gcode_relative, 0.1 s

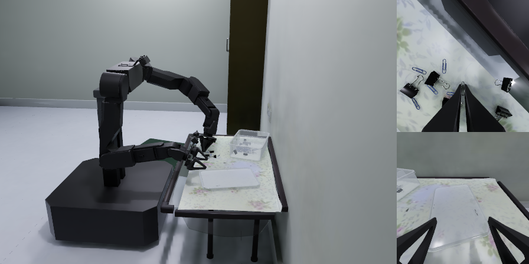R 438 -217 105, 93 1 -37, 2 -100 1, 99. L 395 154 13, -22 -22 -95, -71 70 0, 6. Camera 598 -1754 828, -12 93 -34, 99 12 0

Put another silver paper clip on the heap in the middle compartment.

T2 G91 G1 X1.3 Y-0.1 Z5.2 A-0.1 B-0.2 C0.0 S2.0
